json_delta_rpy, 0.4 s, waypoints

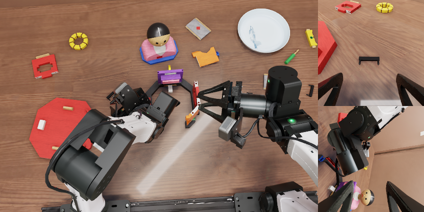R 254 -58 222, 24 95 -20, 29 13 95, 47. L 338 170 35, 65 57 -51, 66 -75 1, 77. Camera 30 52 850, 33 0 -94, -6 -100 -2

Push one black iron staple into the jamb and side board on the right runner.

{"right": {"position": {"x": 0.2, "y": -0.2, "z": -0.3}, "grip": 0.51}, "left": {"position": {"x": 33.1, "y": 31.9, "z": -21.9}, "rotation": {"roll": 0.7, "pitch": -0.1, "yaw": 0.5}, "grip": 0.90}}
